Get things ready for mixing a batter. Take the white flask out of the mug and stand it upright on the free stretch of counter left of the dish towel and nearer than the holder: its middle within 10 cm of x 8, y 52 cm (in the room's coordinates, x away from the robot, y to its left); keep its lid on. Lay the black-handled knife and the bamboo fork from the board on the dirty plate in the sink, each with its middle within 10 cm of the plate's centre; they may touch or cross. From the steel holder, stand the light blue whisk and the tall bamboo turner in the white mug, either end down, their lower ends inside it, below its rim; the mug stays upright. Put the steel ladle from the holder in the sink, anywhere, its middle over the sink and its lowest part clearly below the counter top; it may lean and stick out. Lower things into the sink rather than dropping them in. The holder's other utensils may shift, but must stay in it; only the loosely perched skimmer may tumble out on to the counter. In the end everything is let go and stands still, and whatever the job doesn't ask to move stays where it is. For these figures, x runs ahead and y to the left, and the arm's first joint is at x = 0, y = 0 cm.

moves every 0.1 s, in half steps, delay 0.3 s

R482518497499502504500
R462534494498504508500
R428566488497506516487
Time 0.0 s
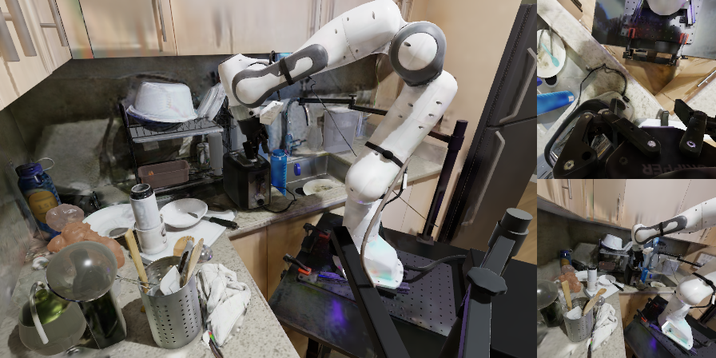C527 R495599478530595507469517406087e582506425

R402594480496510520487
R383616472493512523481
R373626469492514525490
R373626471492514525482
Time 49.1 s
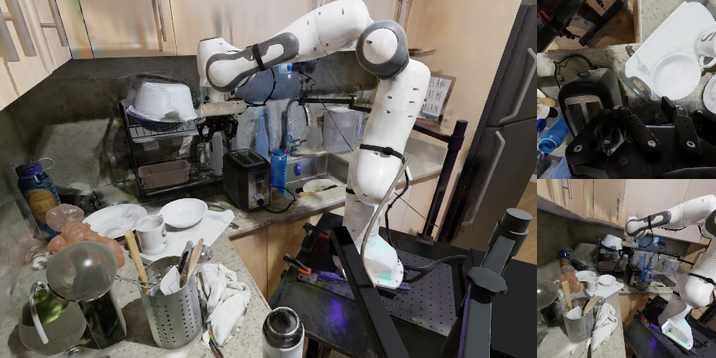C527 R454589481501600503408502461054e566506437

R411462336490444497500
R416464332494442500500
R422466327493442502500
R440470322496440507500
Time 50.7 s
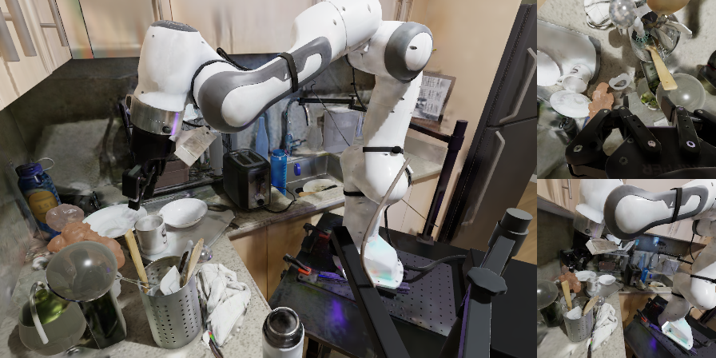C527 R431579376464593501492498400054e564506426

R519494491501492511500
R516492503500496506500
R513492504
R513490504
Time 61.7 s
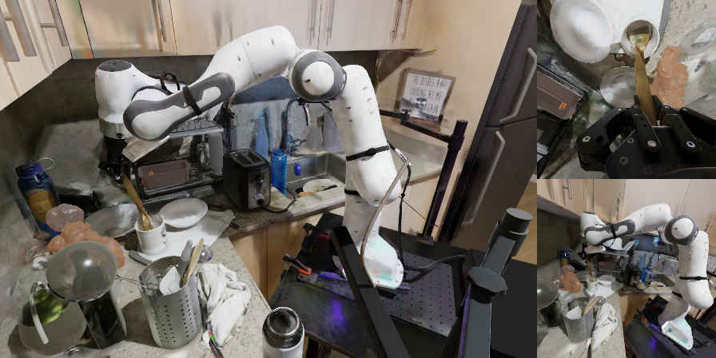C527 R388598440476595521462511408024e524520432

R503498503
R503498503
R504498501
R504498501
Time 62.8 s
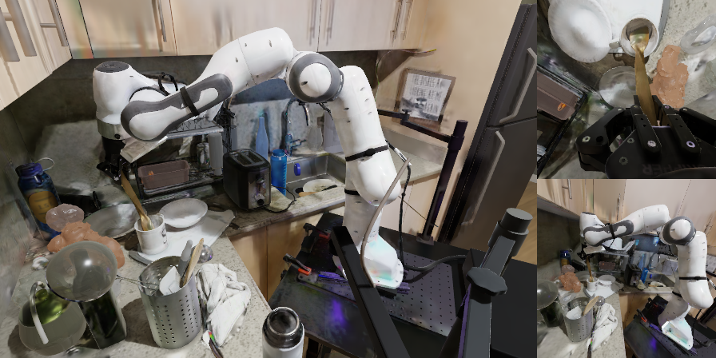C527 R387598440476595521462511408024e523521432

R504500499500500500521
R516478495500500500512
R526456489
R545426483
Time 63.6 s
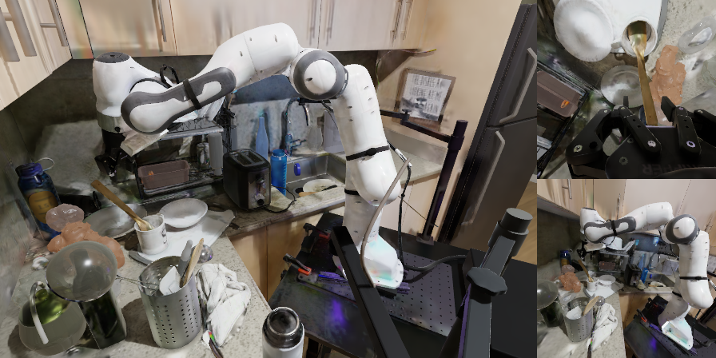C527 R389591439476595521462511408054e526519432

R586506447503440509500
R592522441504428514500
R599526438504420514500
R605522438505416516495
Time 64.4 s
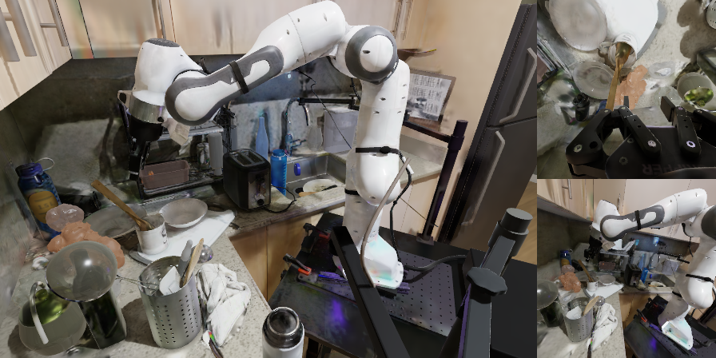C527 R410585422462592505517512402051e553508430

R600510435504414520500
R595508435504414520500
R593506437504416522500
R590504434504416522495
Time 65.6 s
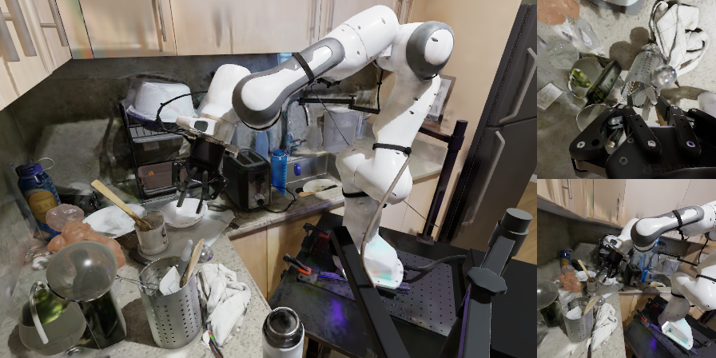C527 R452593391468586460595531491043e584507440

R507490490497488503500
R499488496495496503500
R496488499
R494488500
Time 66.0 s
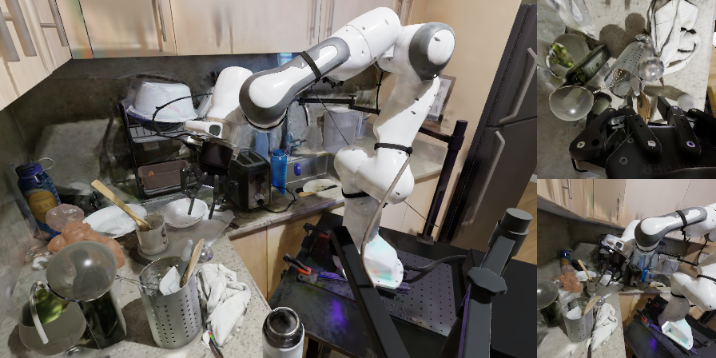C527 R458594387474585454594534509043e586507444

R496488501
R496490501
R495492503
R495494503
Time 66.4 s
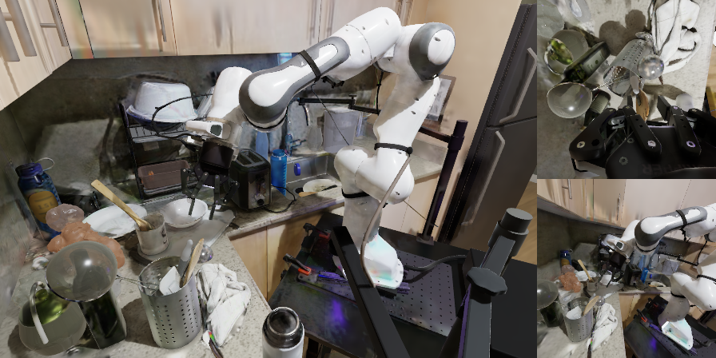C527 R459594386474585453593534511043e586507444

R496498501
hold
hold
hold
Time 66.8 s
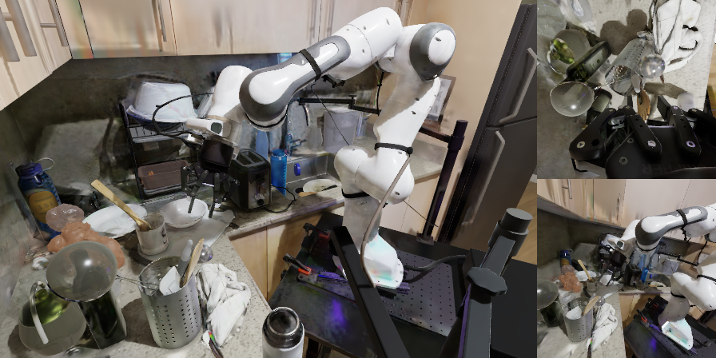C527 R459592386473584453593535510043e587508444

hold
hold
hold
hold
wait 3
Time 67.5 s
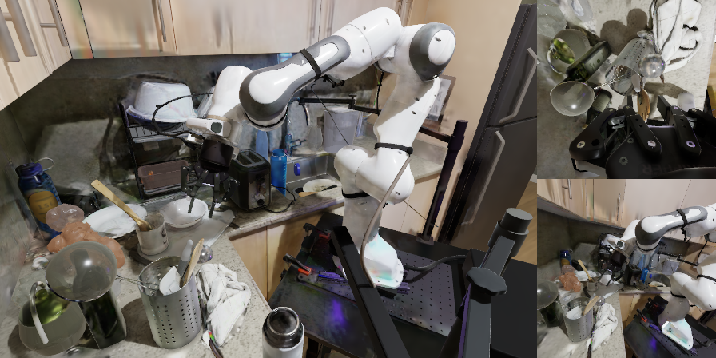C527 R459592386474584452593535510043e587508444

R490520491
R486538479
R478558468
R472576462
R470584461
R470586461
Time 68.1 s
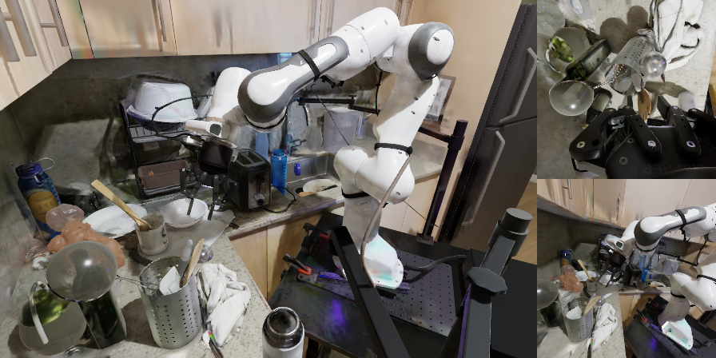C527 R458594384474583451593535509043e585507444

R472574468
R474562475
R479538487
R483518495
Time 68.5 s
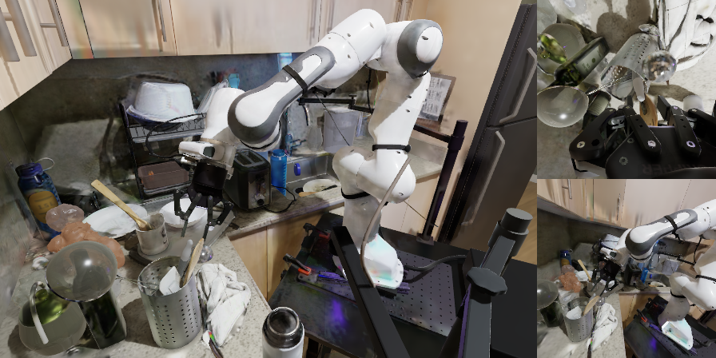C527 R455605378474584451593534509043e576506440

R487506500
R491500501
R493500502501500503460
R496500501501500503460
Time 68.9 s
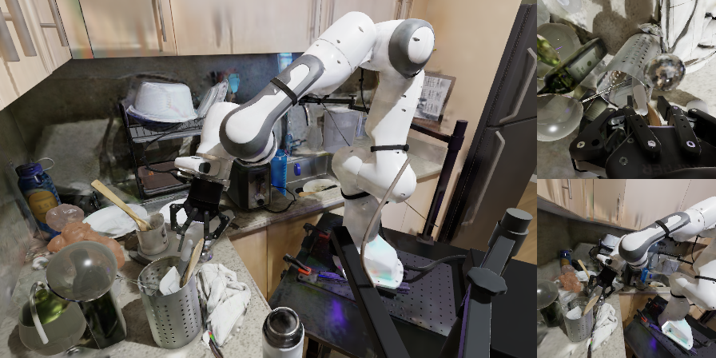C527 R453611375475584452594534510043e569505436

R497502501501500503460
R497502501501500503470
R500504500502500501479
R502504501501500498483
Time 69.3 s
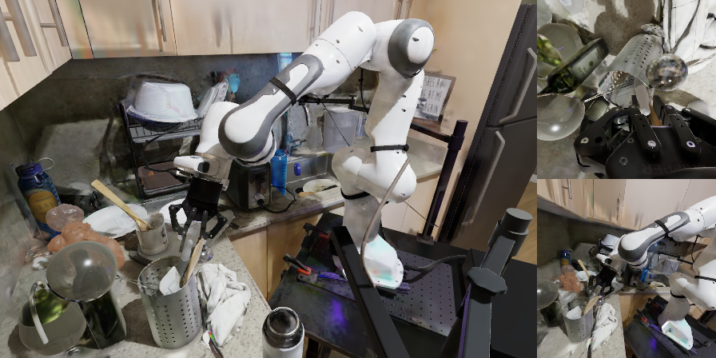C527 R452611375474584452593535510025e569505436

R502504501501500498484
R502504501501500498484
R502504501
R502504501
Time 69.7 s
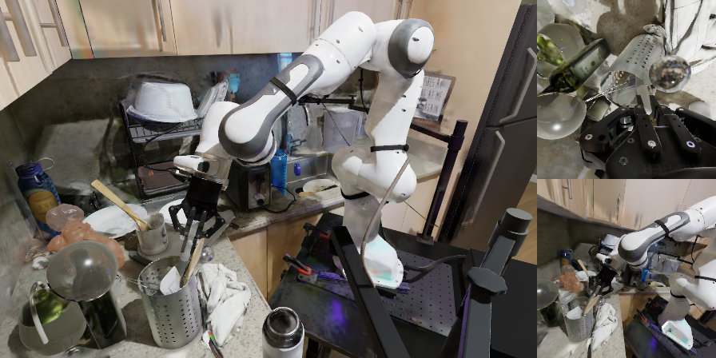C527 R452610375473584452593535510016e569505436

R502504501
R504504501
R504504501
R504504501
R504504501
R504504501
R504504501
R506480502
R510456503
R515424505
R519394508
R520368508
R522354511
R523352513498500506490
R523356513500500506490
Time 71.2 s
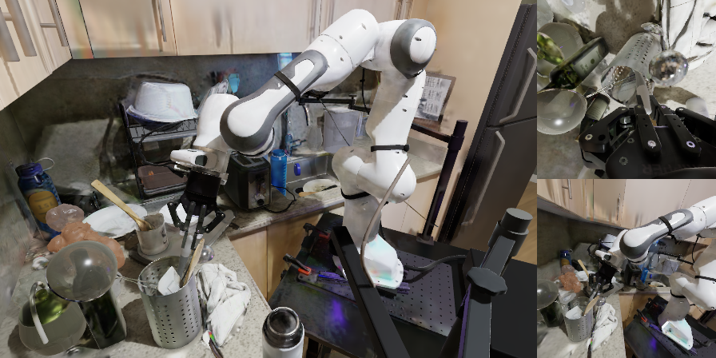C527 R453605375476585453594532511016e572505437

R522360515500502506490
R522362515500502506490
R523362513
R523360513
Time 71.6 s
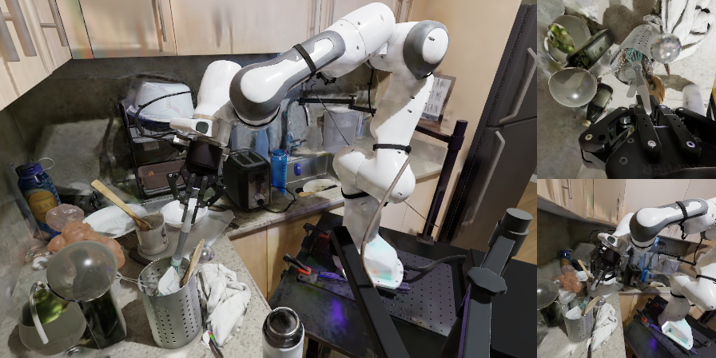C527 R455587376476585452594533511016e581506441

R517362518501504504490
R514366521503508503490
R494394538503520499490
R476418551502532494490
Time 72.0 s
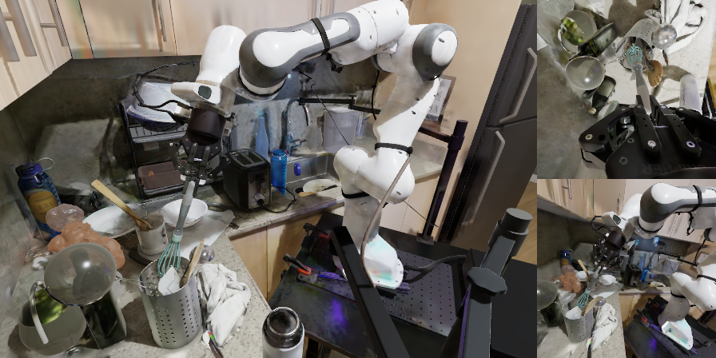C527 R458570376476584451594533511016e587508444

R445454575502550488490
R423478593503564482490
R403494604503574478490
R393502607501580475490
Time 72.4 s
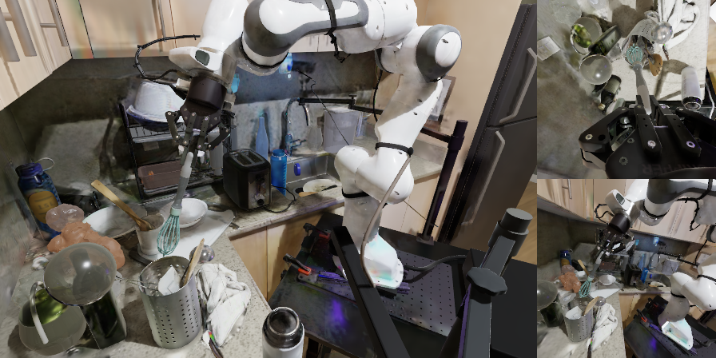C527 R457557381474585453595530501016e589508443

R387506607501582477490
R385508607500584481490
R383510606498586485490
R381512606498586487490
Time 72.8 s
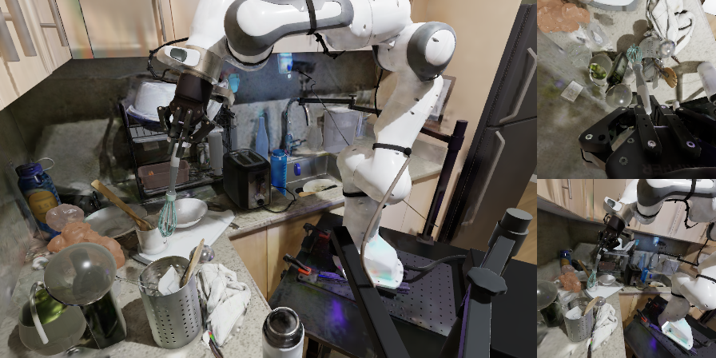C527 R445559396470588463593518467016e584507439

R382516604497588491490
R380518603498588493490
R383520602497586497490
R386522599497584497490
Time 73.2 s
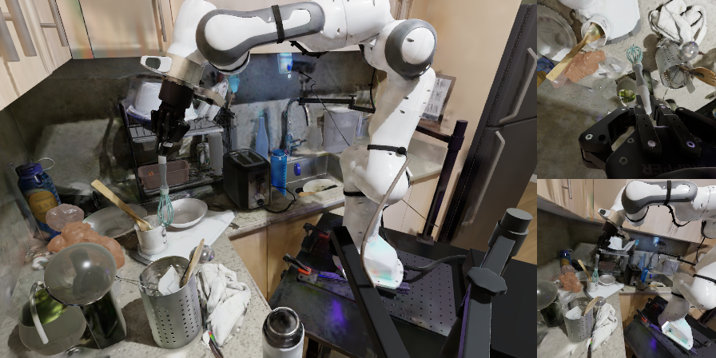C527 R430565413468591476571507430016e572505435

R396516587496576499490
R405510577497566501490
R422500557499552504490
R438492546501540504490
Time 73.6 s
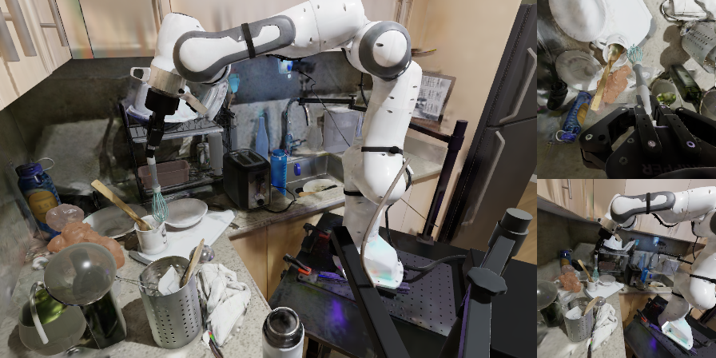C527 R416572428466593488536501407016e559506433

R456482528502526507490
R469474518502514507490
R480470511502508507490
R485468508502504507490
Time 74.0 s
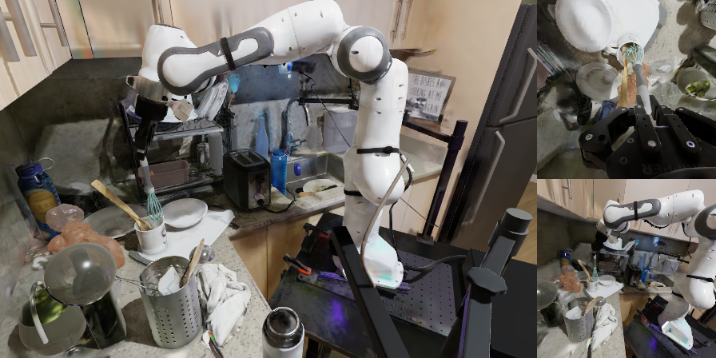C527 R407578437466594496511499401016e550508433

R489470507504502508490
R489472507504502508490
R492476506503502505490
R497484503
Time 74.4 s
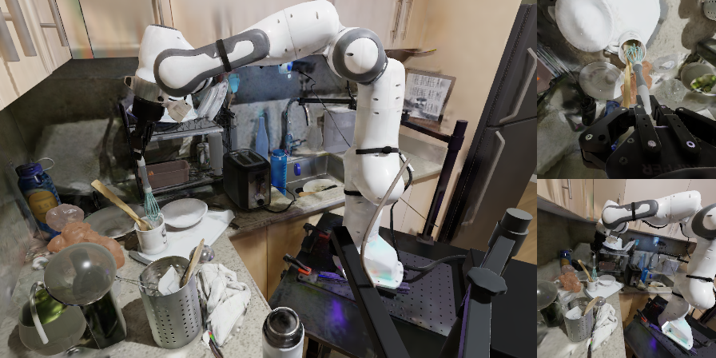C527 R405577438466594497507499400016e548509433

R500490500
R503496499
R505500497
R504500499
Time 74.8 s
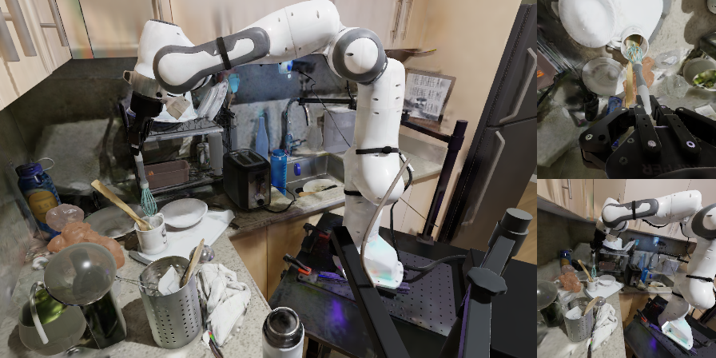C527 R403574439464593498506500400016e548509433

R504500499
R504500499
R504500499
R504500499
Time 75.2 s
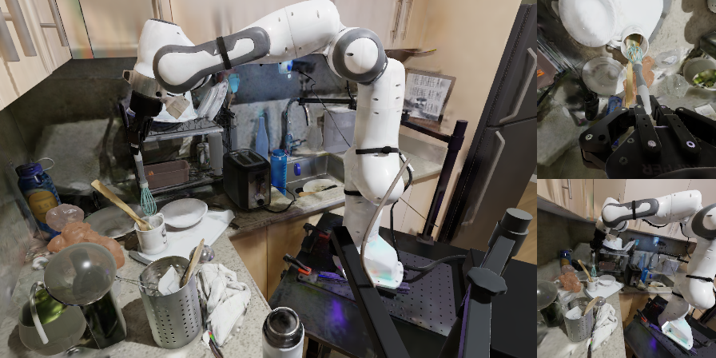C527 R403574438464593498506500400016e548509433

R504502499
R504502499
R504502499
R504502499
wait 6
R498524499498500499490
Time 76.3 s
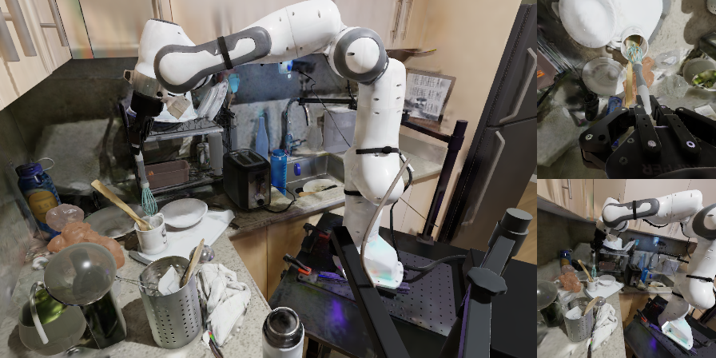C527 R404574438464593498506500400016e548509433

R496550499497500497490
R492576500495500494490
R484592499496500492490
R469592499495500490490
R458588500495500488490
R450576499494500486490
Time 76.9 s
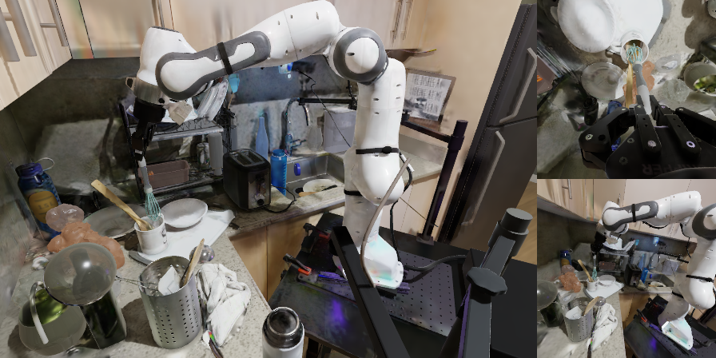C527 R405580439466594498505500400016e547509433

R444564499495500484490
R440556498495498482490
R438550498493498481490
R440548496493498481490
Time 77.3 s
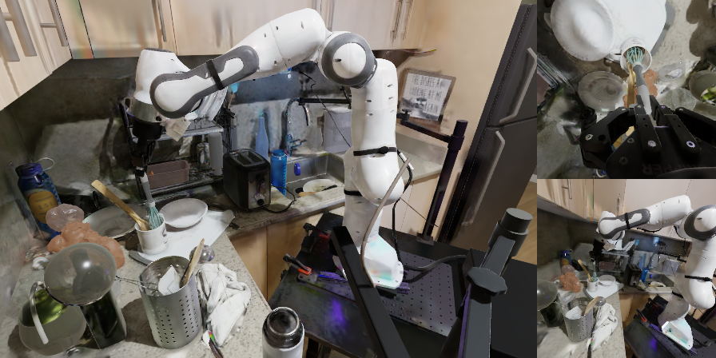C527 R403593439472596498505500400016e540511433

R442548497493500481490
R451536497494498486490
R459522496494498492490
R470512495495498494490
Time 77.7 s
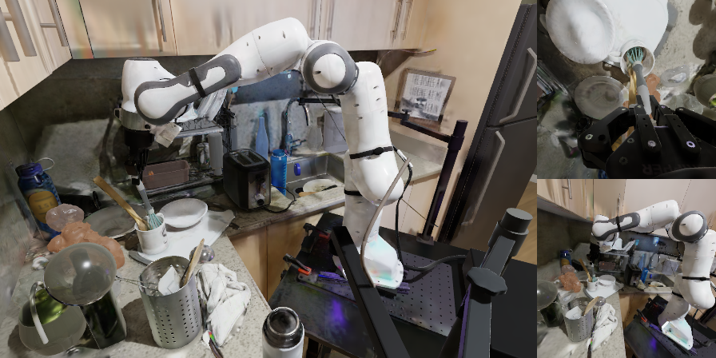C527 R398600439480598498505499400016e531516432

R477504493495498496490
R481502492494498498490
R483504493494498498490
R485504495
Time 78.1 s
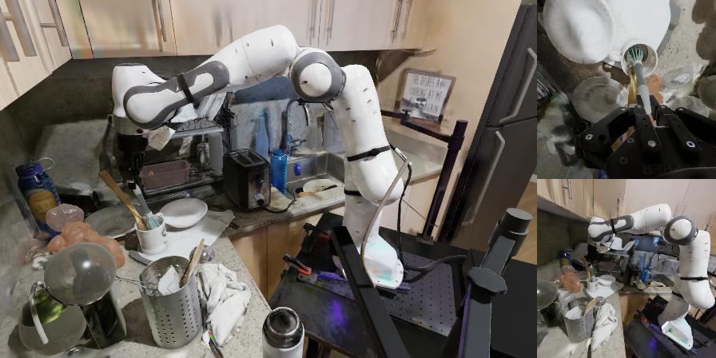C527 R395603440484599498504499400016e525520432

R488504498
R492502500
R496500499
hold
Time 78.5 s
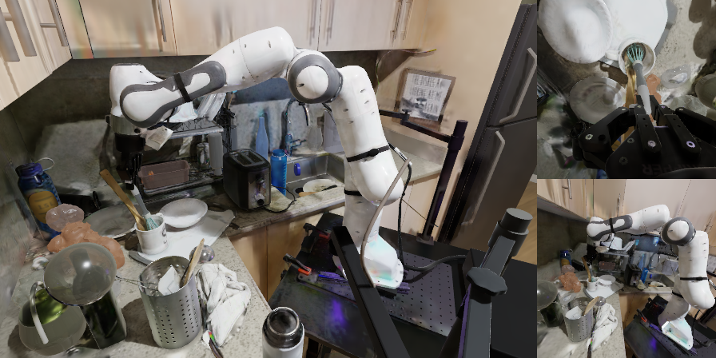C527 R393603439485599496504497400016e523521432

hold
R504498499
R504498499
R504498499
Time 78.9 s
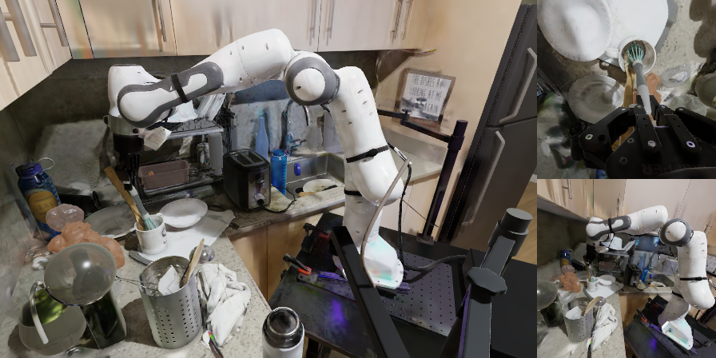C527 R392604439485599495505496400016e522522432

R504498499
R504498499
R504500499
R504500499
R504498499500500500532
R504498499500500500532
R504500499500500500532
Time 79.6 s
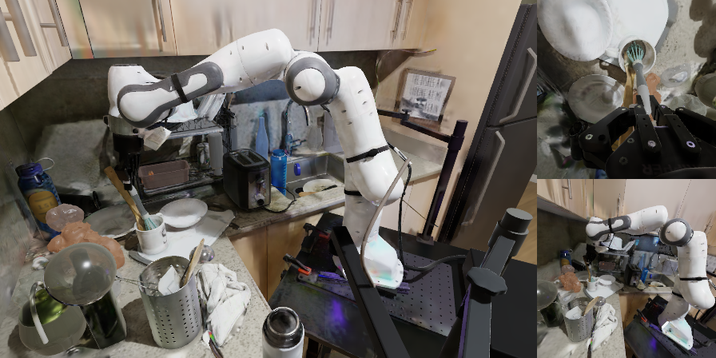C527 R392603439485599496505496400016e522522432

R504500499500500500522
R511478499500500500513
R518456502
R531426501
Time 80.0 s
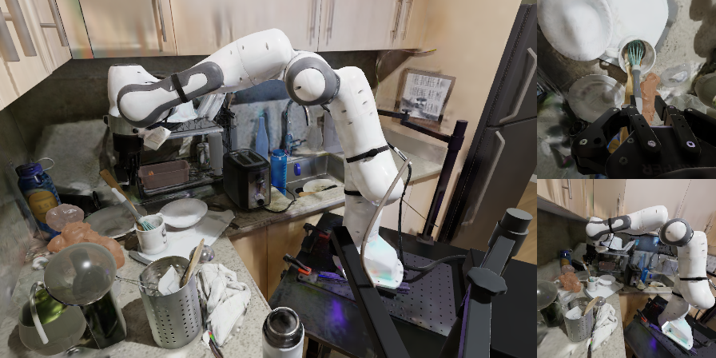C527 R392603439485599496505496400039e522522432

R540406500
R554418489499490502500
R563438478499482504500
R588482454496466507508
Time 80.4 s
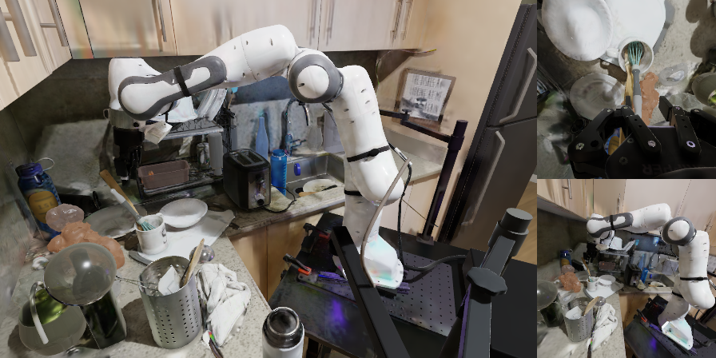C527 R394597439484599495506496400048e525520432

R611514432495454511508
R629536414491442516511
R645542405492436520506
R654542401491432522510
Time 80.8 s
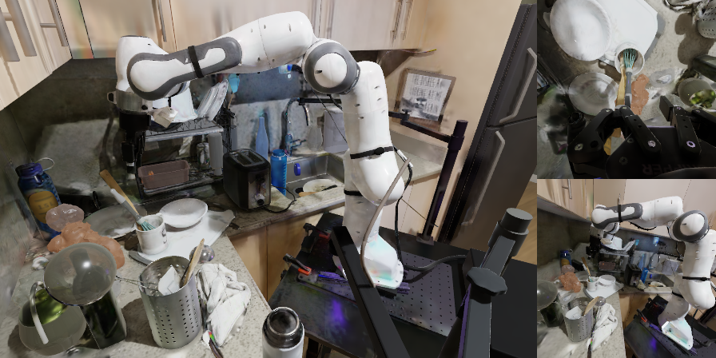C527 R402587435483598492516495401053e535514432

R659540401490432524506
R658538402490432524510
R654536403492432527506
R645534409492434527509
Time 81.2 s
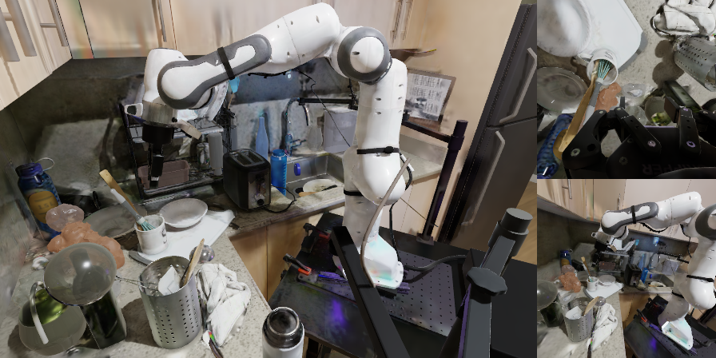C527 R420593421481596480547491412065e551508432

R639530411492436527505
R620524424492444525508e603504511
R604518436495450524500e589506511
R575510454496462520500
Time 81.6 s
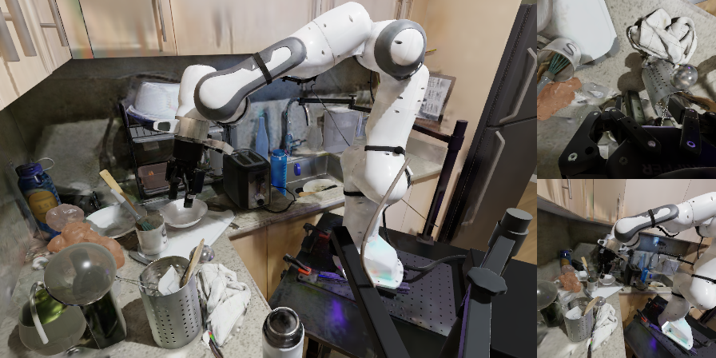C527 R443600405481592467576492435076e569505434

R552506466498472518500
R527498481500484515500
R507494490501492511500
R495490496501498509500
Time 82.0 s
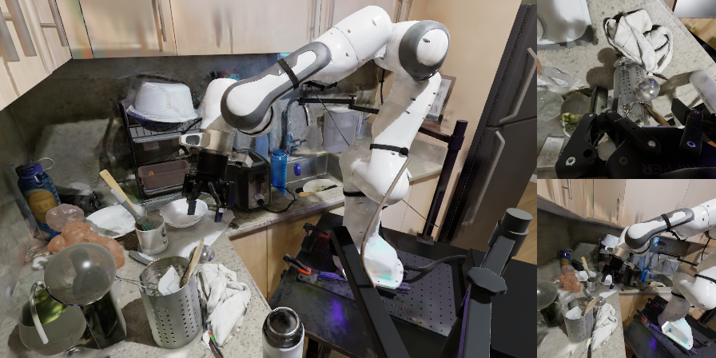C527 R459604395485589458590495457081e580506436

R490490499502500507500
R488490498502500507500
R488490498502502507500
R490490499502502507500
